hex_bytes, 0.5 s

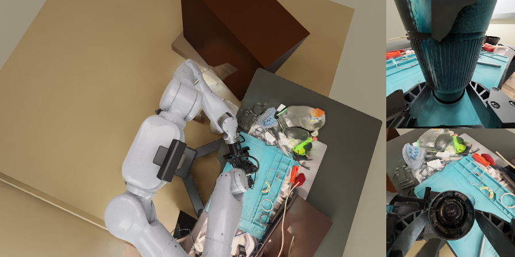R 254 915 -20, 46 87 19, 39 0 -92, 76. L 254 1017 -18, 35 38 -86, -93 -1 -38, 59. Camera 1039, 0 98 19, 100 0 0

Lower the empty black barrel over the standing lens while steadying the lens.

7BF7FF86C80080080047280080080080080080074F
